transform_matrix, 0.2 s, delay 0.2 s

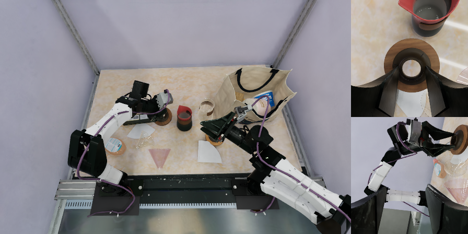R 177 -70 287, 63 78 4, 17 -8 -98, 67. L 327 119 137, 30 -64 -71, -94 -33 -10, 43. Camera -172 16 942, 51 4 -86, 0 -100 -4
right matrix: 0.761 0.171 0.626 0.177 -0.622 -0.081 0.778 -0.070 0.184 -0.982 0.045 0.287; gripper: 0.067
left matrix: 0.168 -0.938 0.303 0.327 -0.693 -0.331 -0.640 0.119 0.701 -0.103 -0.706 0.137; gripper: 0.043

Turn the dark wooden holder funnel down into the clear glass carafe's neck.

right matrix: 0.764 0.176 0.621 0.176 -0.617 -0.083 0.782 -0.063 0.190 -0.981 0.045 0.288
left matrix: 0.185 -0.896 0.404 0.311 -0.548 -0.435 -0.714 0.129 0.816 -0.089 -0.571 0.211; gripper: 0.000
